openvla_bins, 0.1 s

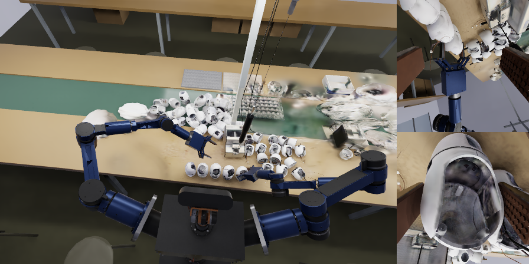R 269 253 1291, -31 14 94, -82 47 -34, 68. L 84 109 1191, 73 44 53, 38 -90 22, 73. Camera 1285, 3 -55 -83

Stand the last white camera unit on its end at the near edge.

129 128 128 128 129 128 199 128 128 128 128 128 128 255
